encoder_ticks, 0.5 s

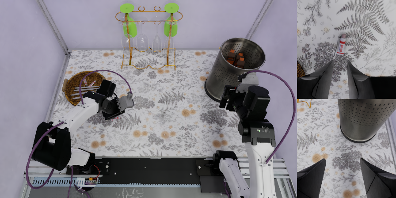R joints -4 38 54 -41 -1 0, 237 -317 268, 90 -5 -44, -5 -100 0, 61. L joints -20 79 50 -43 12 48, 245 206 60, 22 -29 -93, -93 -36 -11, 24. Camera -171 14 943, 50 1 -86, 1 -100 -1
2004,2486,2660,1577,2038,2045,61,1817,2943,2613,1557,2188,2597,24

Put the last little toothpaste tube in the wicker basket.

2004,2486,2660,1578,2038,2045,62,1818,2954,2611,1588,2245,2672,25
